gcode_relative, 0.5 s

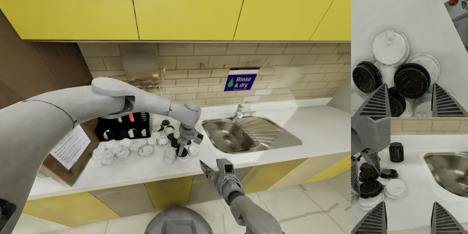R 376 -166 107, 85 4 -53, 5 -100 0, 88. L 501 -22 61, 17 8 -98, -92 38 -12, 84. Base. Camera 58 25 648, 81 0 -58, 0 -100 0

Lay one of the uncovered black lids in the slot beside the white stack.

T1 G91 G1 X0.0 Y0.0 Z0.0 A0.0 B0.0 C0.0 S89.0
T2 G91 G1 X-1.9 Y0.8 Z-20.8 A0.1 B0.1 C0.1 S80.4
